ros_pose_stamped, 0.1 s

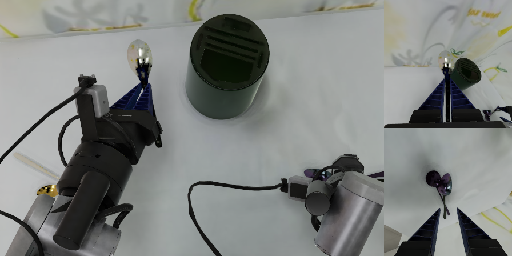R 238 -311 63, 24 -24 -94, 95 -13 28, 43. L 411 63 257, 83 -37 -41, -23 -91 35, 15. Camera 180 7 1018, 20 -2 -98, -11 -99 0
right_pose: {position: {x: 0.2377, y: -0.3114, z: 0.0634}, orientation: {x: 0.750, y: 0.639, z: 0.016, w: 0.172}}
right_gripper: {position: 0.0426}
left_pose: {position: {x: 0.4114, y: 0.0632, z: 0.2575}, orientation: {x: 0.840, y: -0.010, z: 0.497, w: 0.217}}
left_gripper: {position: 0.0148}

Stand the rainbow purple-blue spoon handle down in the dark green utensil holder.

right_pose: {position: {x: 0.2360, y: -0.3115, z: 0.0528}, orientation: {x: 0.752, y: 0.643, z: -0.015, w: 0.143}}
right_gripper: {position: 0.0203}
left_pose: {position: {x: 0.4142, y: 0.0558, z: 0.2647}, orientation: {x: 0.837, y: -0.016, z: 0.503, w: 0.216}}
left_gripper: {position: 0.0000}
